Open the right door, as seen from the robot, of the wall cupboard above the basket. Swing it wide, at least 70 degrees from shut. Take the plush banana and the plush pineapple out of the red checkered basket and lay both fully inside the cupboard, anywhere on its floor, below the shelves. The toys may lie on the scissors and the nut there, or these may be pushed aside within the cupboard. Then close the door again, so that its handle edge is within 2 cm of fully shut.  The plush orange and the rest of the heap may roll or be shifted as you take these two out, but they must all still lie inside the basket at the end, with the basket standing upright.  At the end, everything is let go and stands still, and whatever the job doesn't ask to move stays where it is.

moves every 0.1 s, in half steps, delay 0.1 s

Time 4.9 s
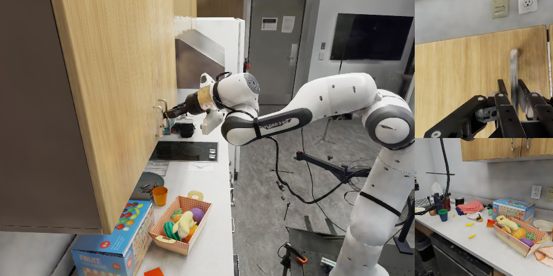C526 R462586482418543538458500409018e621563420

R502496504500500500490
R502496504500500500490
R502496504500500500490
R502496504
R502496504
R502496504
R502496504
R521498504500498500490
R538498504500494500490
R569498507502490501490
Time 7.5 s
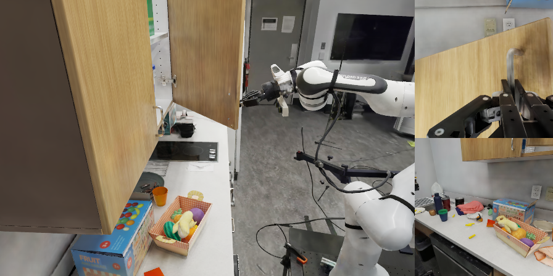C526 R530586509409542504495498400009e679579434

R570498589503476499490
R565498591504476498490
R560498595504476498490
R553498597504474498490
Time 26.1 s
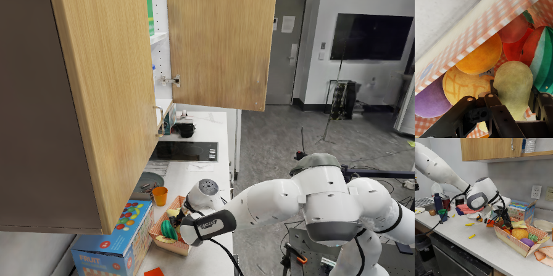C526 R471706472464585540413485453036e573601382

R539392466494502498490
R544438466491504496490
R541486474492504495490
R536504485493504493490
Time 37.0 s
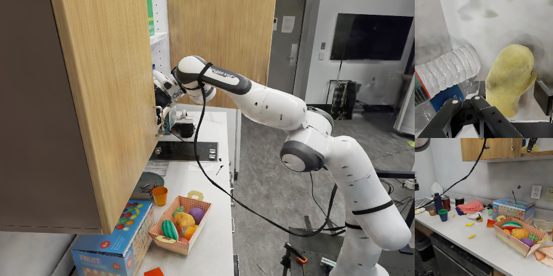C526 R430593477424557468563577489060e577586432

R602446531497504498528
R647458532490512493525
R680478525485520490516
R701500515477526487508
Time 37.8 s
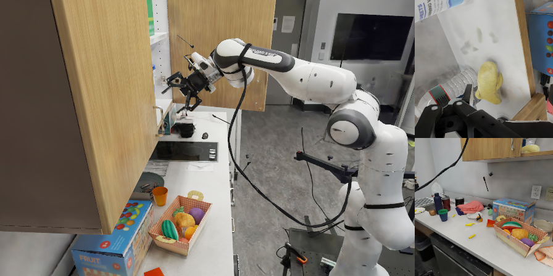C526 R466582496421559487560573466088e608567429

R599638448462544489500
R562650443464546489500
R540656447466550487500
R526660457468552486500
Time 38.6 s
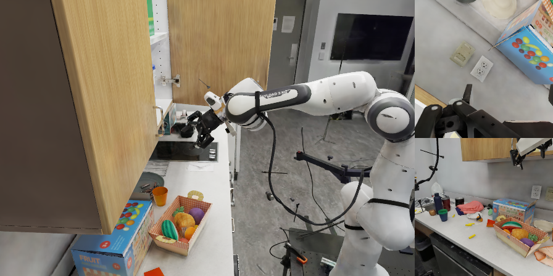C526 R478620490427568508533545417088e626563429

R504656486473558482500
R503656488473558482500
R503654488473558482500
R503652488474558485500
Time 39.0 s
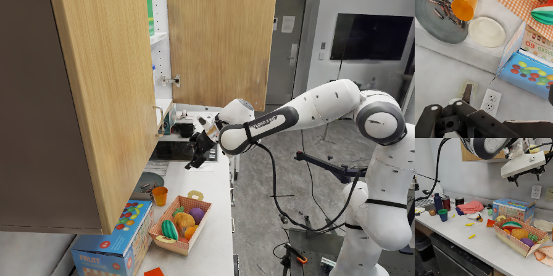C526 R477642489437576518508530405088e617564427

R502648489474558485500
R502648489474558485500
R500646488474558485500
R496642488475558484500
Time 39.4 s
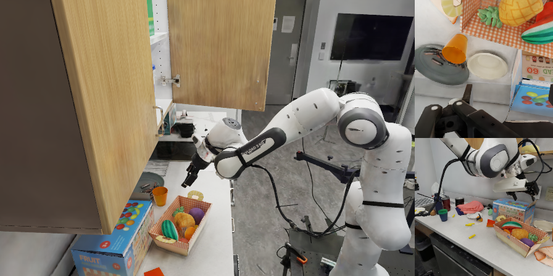C526 R477664487450583524480515403088e605568426

R492642487475558484500
R491638489476556482500
R489634491476556482500
R491612492479546484500e421550496
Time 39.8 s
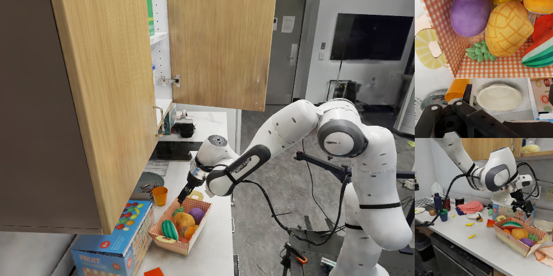C526 R477685486463590524452504412088e592573425

R493590493483538486500e436544499
R497554493489524491500
R502526494493512493500
R507508493494506494500
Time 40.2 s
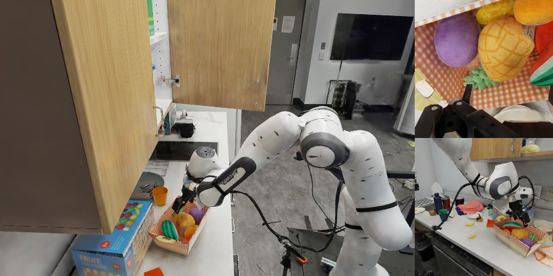C526 R475697486472593524437501422088e582580425

R510502492496502495500
R511500491496500495500
R514502490496500495500
R512502489
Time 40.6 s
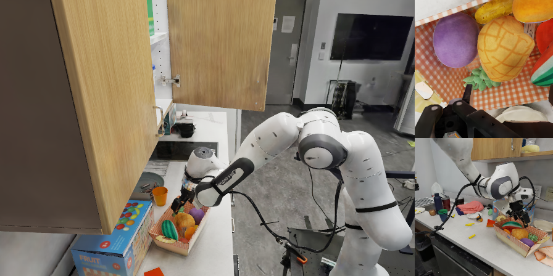C526 R474698486473593524436501424088e581581425

R508500491
R507498493
R506496494
R505494496
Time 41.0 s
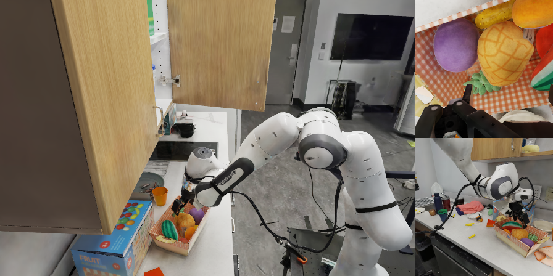C526 R475699485475594523435501424088e581581425

R504496498
R504498498
R506500499
R506502499
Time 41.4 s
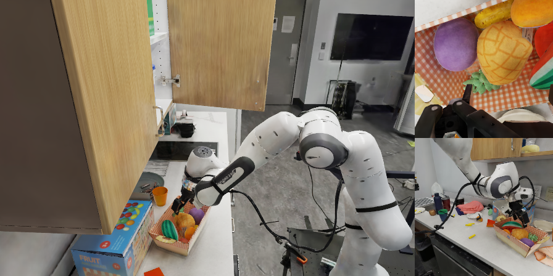C526 R475698485475594522435501424088e582580425

R506502499
hold
hold
hold
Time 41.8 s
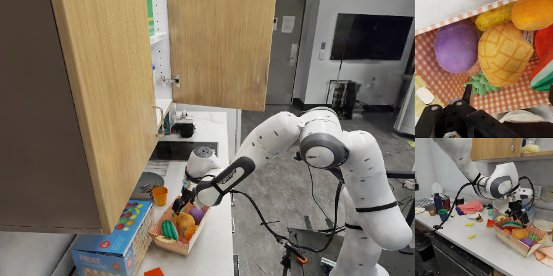C526 R476699485475594522435501424088e582580425

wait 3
R489512505508484498500
R481522511515470495500
R472536517522460493500
R466550523527456492500
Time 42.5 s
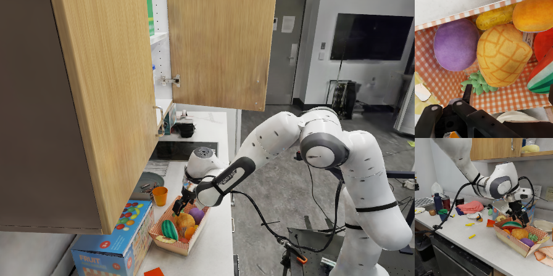C526 R475699484474594522442503419088e581580425

R466564526524462492500
R467570524520468494500
R470572523516480498500
R473572523511488498500
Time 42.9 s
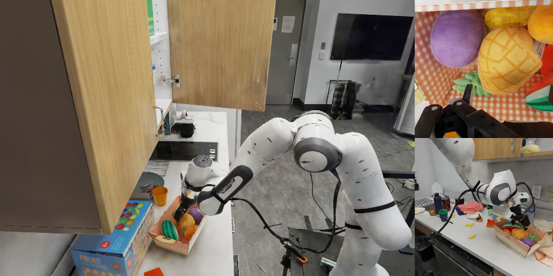C526 R474707485473593526457512411088e577584425

R477566521510492499500
R476560518507494500500
R477548516506496502500
R480538516504496501500
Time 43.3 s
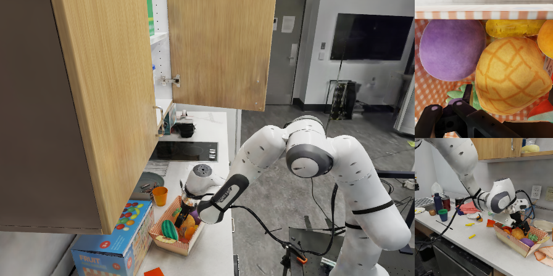C526 R473715485473592527459514410088e573588426

R480526516504496501500
R481518514504496501500
R482512512506496502460
R485512512506496502460
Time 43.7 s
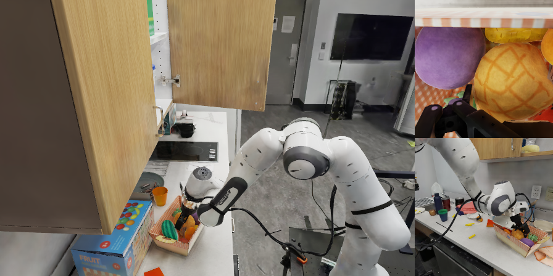C526 R473718486473592527459514410086e572590427

R489510509504496501460
R493508507504498501460
R499488504504498501460
R506466502504498501460
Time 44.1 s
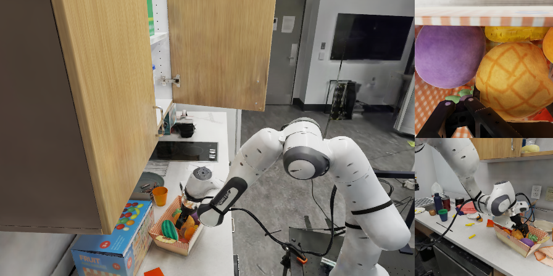C526 R473718486473592527460514410070e571590427

R513426499504498501460
R519390496
R524362492
R527346489
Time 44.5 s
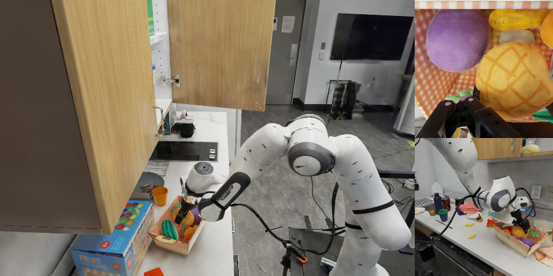C526 R473708486471591528460515410070e576586426

R524388489
R523436491
R519480496
R514506500503500495490
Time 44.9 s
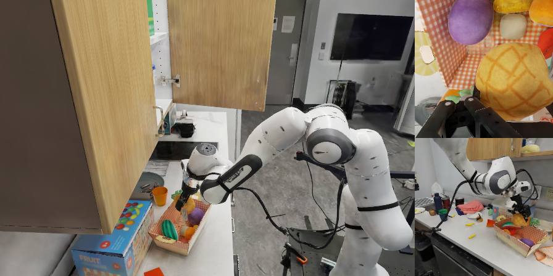C526 R474691485470592527461514409070e586577424

R508510503503500495490
R502506504505500496490
R499502504
R497500505
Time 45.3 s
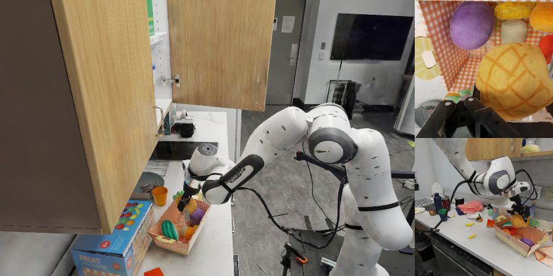C526 R476692484471592527461515409070e587577424

R498502503
R497502505
R495502504
R495500504
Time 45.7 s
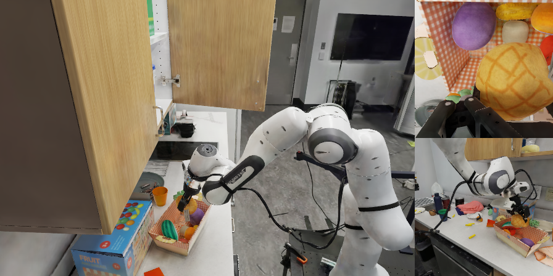C526 R476692485472592528461516409070e586577424

R493498503
R493498503
R494498501
hold
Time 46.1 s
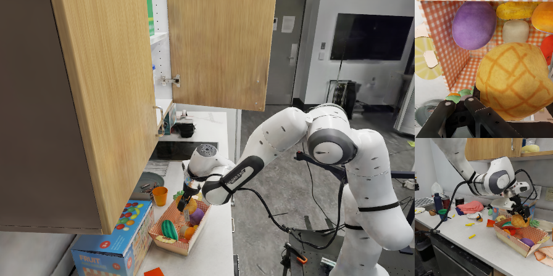C526 R476692485472592528461516409070e586577423

hold
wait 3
R505468503498494506490
R510436507497486512490
R518386509495476523490
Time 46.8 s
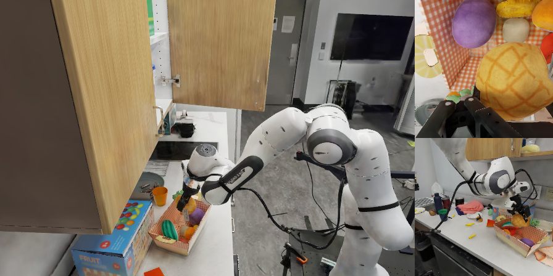C526 R475691485471591529461516409070e587576424

R527348510491466532490
R539322506489460538490
R549312501491458539490
R552310498495456540490
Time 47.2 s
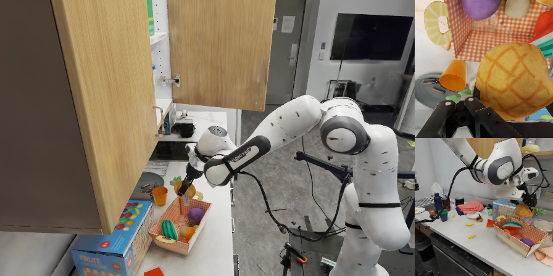C526 R475671489456588520472508404070e598571427

R553314492496456538490
R553320492499456535490
R550322492501456534490
R547324498506458535490
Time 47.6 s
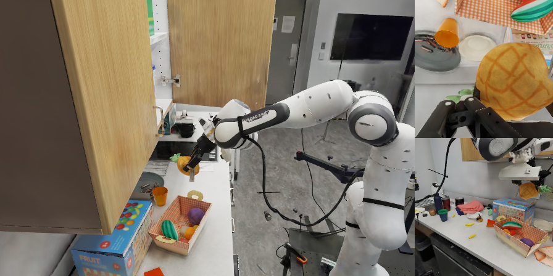C526 R479646491440579509488502401070e614565427

R543322504509460534490
R536320507511460534490
R531320508511462534490
R511324509512462532490
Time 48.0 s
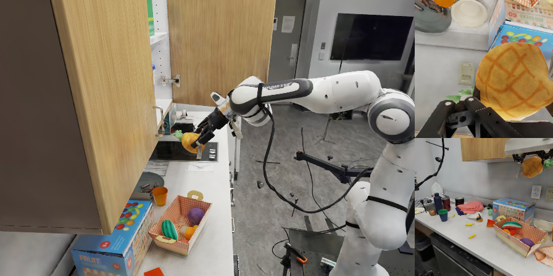C526 R486616492427568497509505401070e629563426

R491330511512462532490
R452354511512466529490
R419376514511472527490
R383416518510478521490
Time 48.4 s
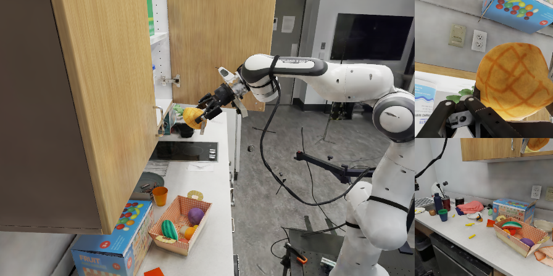C526 R486591493419557485525511404070e631563428

R354446521511484517490
R338478525509490511490
R332494526509494508490
R332504526508496505490
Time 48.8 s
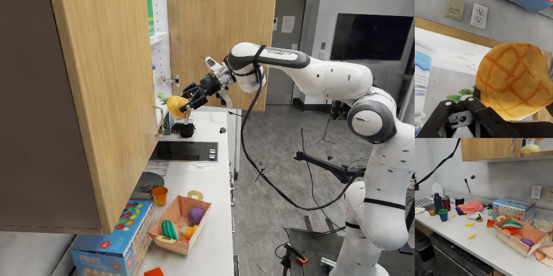C526 R470583493417552480531514406070e615566430

R335506528507498504490
R339504530504498505490
R344504534
R362508536
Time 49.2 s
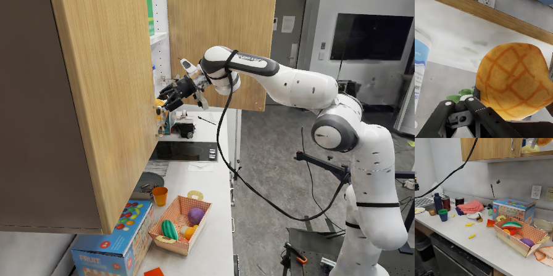C526 R448585494417552480533517407070e594574434

R377512534
R406516529
R429518528500502507490
R450518525500502507490
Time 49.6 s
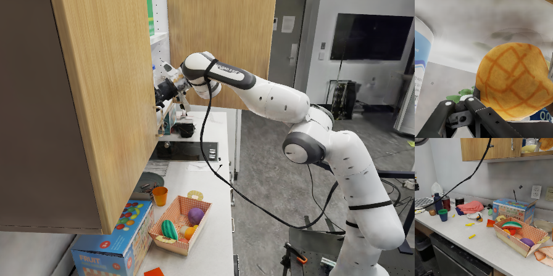C526 R432589496418553481533517407070e579586440

R464516522497500508490
R477506521497500508518
R486502522497500508518
R491500521496502507518
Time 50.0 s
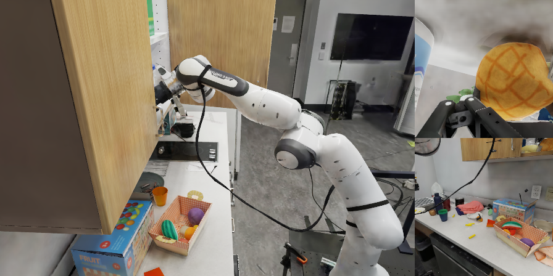C526 R427591496418553481533519407073e574592442

R493500517496502507512
R495494516496500507500
R495492516496500507500
R496494514496500507500
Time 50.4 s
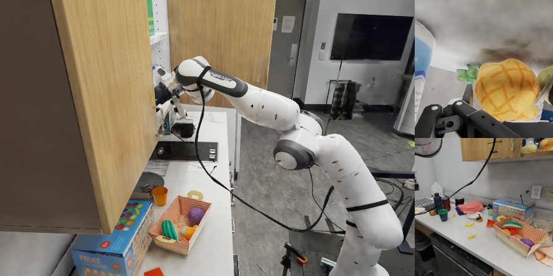C526 R426592497417553481533518407088e574593443

R498498511
R498500503
hold
hold
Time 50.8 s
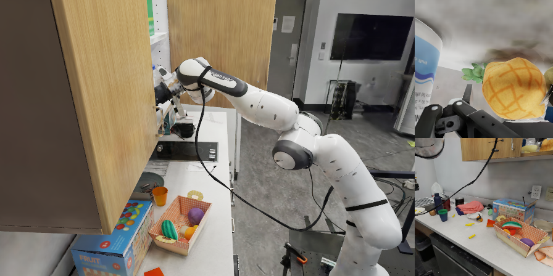C526 R426592499416551480532516407088e574594444

hold
R504484501
R509468501
R521448502500504500500
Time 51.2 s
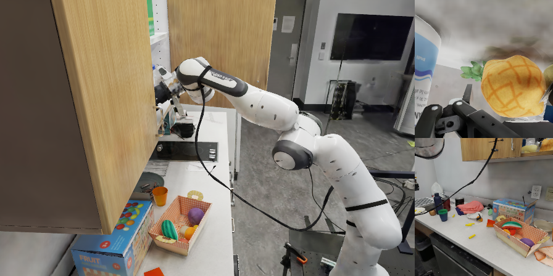C526 R426591499416550480532517407088e574594444

R531440504494508498500
R560444506488510497500
R585452508486512496500
R626468509486512493500
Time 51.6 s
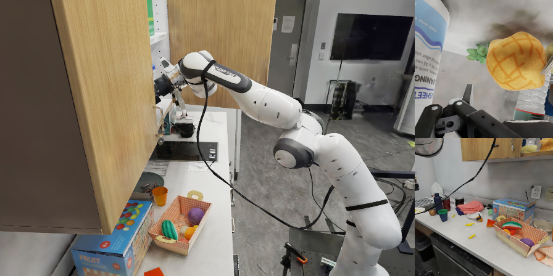C526 R429581500414547482530518406088e576591444

R657482505484512492500
R680494499484510492500
R695504492484508495500
R701514486486508496500
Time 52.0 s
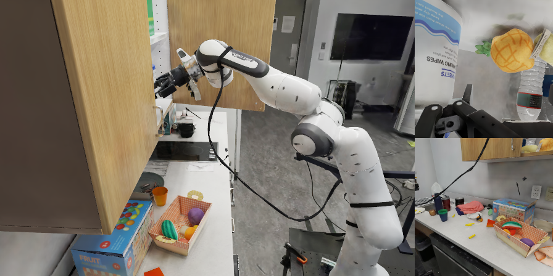C526 R445573505413547485523512404088e589579439

R704520481486506496500
R700524476486506496500
R696524476486506496500
R677524475488504497500
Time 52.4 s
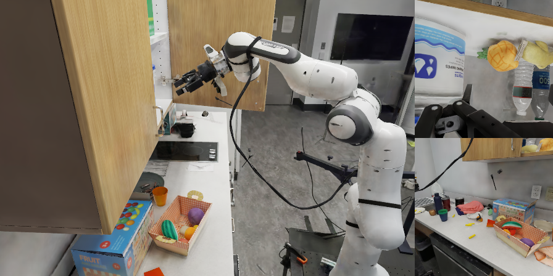C526 R471570508412546487518507402088e610567433

R658524475487504498500
R626524475489504498500
R600526479492504497500e595492472
R565528481493502496500e563496477
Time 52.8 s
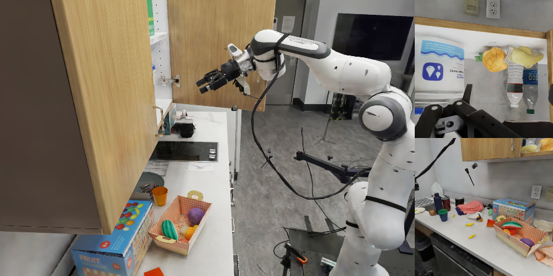C526 R490569508412545486517503401088e627563430

R540530486496502495500
R523530487496502495500
R516528487
R515524491
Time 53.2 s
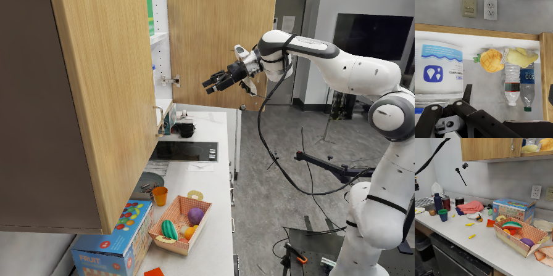C526 R496570506411544486516501401088e633563428

R517522492
R518516495
R513510494
R508504496
